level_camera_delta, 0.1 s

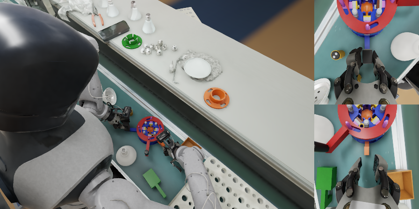R 53 999 334, -41 77 49, 77 1 63, 35. L -185 993 459, 61 79 -7, -11 0 -99, 26. Camera 1065, 0 85 52, 100 0 0

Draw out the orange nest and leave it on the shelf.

R496505503500500500499 L500500500500500500474
